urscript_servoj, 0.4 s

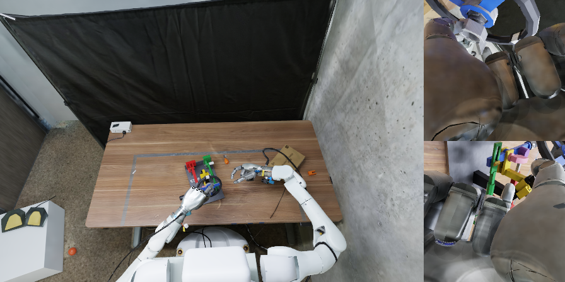R joints -42 -63 -20 -106 34 -15 46, 460 -121 205, -48 77 -43, -82 -23 52, 31, tips -43 -144 232, -40 -184 233, -13 -144 130, 6 -146 130, 25 -150 123. L joints 84 43 15 -136 74 -3 16, 395 10 231, 64 -49 -59, 54 -25 80, 43, tips -39 138 237, -40 191 237, -12 143 138, 9 144 134, 28 149 125. Camera -86 2 1391, 56 -1 -83, -4 -100 -2
servoj([-0.7308, -1.0909, -0.3524, -1.8483, 0.5892, -0.2580, 0.8046]) # right
rq_move(171) # right
set_thumb([-0.043, -0.144, 0.232]) # right
set_index([-0.040, -0.184, 0.233]) # right
set_middle([-0.013, -0.144, 0.130]) # right
set_ring([0.006, -0.146, 0.130]) # right
set_little([0.025, -0.150, 0.123]) # right
servoj([1.4678, 0.7508, 0.2554, -2.3745, 1.2957, -0.0534, 0.2831]) # left
rq_move(139) # left
set_thumb([-0.039, 0.138, 0.237]) # left
set_index([-0.040, 0.191, 0.237]) # left
set_middle([-0.012, 0.143, 0.138]) # left
set_ring([0.009, 0.144, 0.134]) # left
set_little([0.028, 0.149, 0.125]) # left

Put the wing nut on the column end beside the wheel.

rq_move(163) # right
set_index([-0.040, -0.183, 0.233]) # right
servoj([1.4497, 0.7467, 0.2616, -2.3556, 1.2900, -0.0607, 0.2867]) # left
rq_move(255) # left
set_thumb([-0.039, 0.137, 0.237]) # left
set_index([-0.039, 0.190, 0.237]) # left
